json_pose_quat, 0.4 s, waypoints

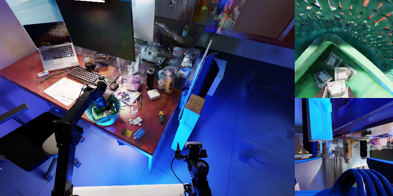R 238 -301 88, 96 1 -27, 0 100 4, 88. L 510 177 70, 23 -11 -97, -40 -92 1, 19. Camera -58 -69 839, 65 -3 -76, -3 -100 1
{"right": {"position": [0.238, -0.301, 0.088], "rotation": [0.605, 0.012, 0.796, 0.014], "gripper": 0.088}, "left": {"position": [0.510, 0.177, 0.070], "rotation": [0.030, 0.971, -0.201, 0.126], "gripper": 0.019}}

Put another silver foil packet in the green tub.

{"left": {"position": [0.515, 0.177, 0.059], "rotation": [0.031, 0.970, -0.196, 0.140], "gripper": 0.031}}
